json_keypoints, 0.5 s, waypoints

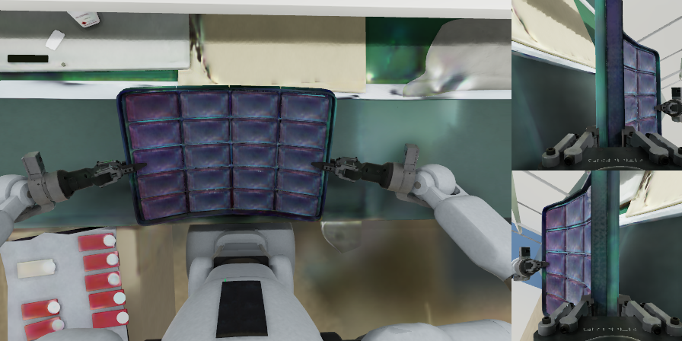R 332 -208 172, 21 94 -29, 39 -35 -85, 23. L 333 260 178, 28 -92 -26, -39 -36 85, 22. Camera 291 0 950, 3 -5 -100, -1 -100 5
{"right": {"points": [307.5, -319.9, 206.3, 323.8, -200.1, 190.4, 340.8, -215.1, 153.6]}, "left": {"points": [300.0, 370.6, 209.7, 325.3, 252.2, 196.2, 341.6, 267.2, 160.4]}}

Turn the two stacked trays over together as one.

{"right": {"points": [299.1, -329.1, 249.1, 321.8, -213.5, 223.8, 335.5, -220.7, 211.2]}, "left": {"points": [299.1, 363.4, 250.2, 322.8, 247.9, 225.5, 336.6, 255.2, 212.9]}}
